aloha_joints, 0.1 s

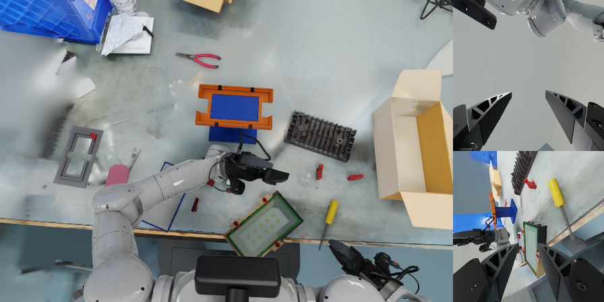R joints -18 64 -38 -132 108 39 34, 122 -277 132, 65 59 -48, -37 -30 -88, 34. L joints 46 -65 -10 -81 64 -46 76, 288 -95 318, -25 -61 75, -21 -72 -66, 72. Camera 99 18 1038, 31 2 -95, 5 -100 0
[0.809, -1.135, -0.178, -1.420, 1.114, -0.809, 1.330, 0.80, -0.310, 1.112, -0.672, -2.295, 1.885, 0.673, 0.591, 0.38]

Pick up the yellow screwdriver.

[0.809, -1.135, -0.178, -1.420, 1.114, -0.809, 1.330, 0.81, -0.485, 0.989, -0.207, -2.350, 2.246, 0.804, 0.209, 0.38]
